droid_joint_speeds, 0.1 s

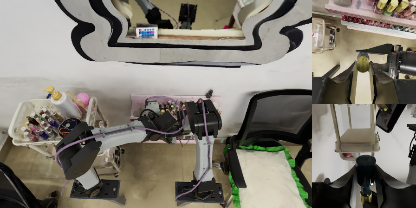R joints 10 126 45 6 -69 107, 278 -10 99, -6 93 -36, -100 -6 2, 27. L joints -54 97 62 -31 -39 -56, 276 -13 173, 69 11 -72, 17 -99 1, 20. Camera -97 -41 950, 55 1 -83, 3 -100 0

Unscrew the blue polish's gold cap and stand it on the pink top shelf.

[0.00, 0.00, 0.00, 0.00, 0.00, 0.00, 1.00, 0.00, 0.01, 0.01, -0.01, 0.01, -0.03, 1.00]
